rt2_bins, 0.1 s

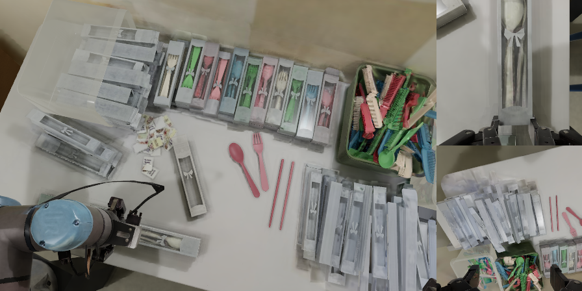R 371 -373 401, 44 1 -90, 4 100 3, 87. L 224 167 39, 0 0 -100, -98 -21 0, 38. Camera 310 -59 856, 24 11 -96, 42 -91 0

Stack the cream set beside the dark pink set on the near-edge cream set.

0 128 128 128 128 128 128 1 128 128 128 128 128 128 174
